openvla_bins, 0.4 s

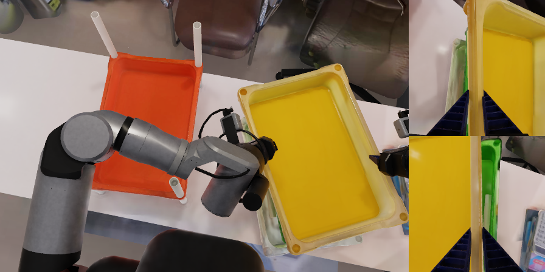R 442 51 875, -24 -13 96, 95 -21 21, 19. L 141 26 884, 31 -24 92, 84 -37 -39, 23. Camera 1123, 0 -30 -95

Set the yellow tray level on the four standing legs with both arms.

116 120 117 128 128 129 0 116 118 117 128 129 129 0
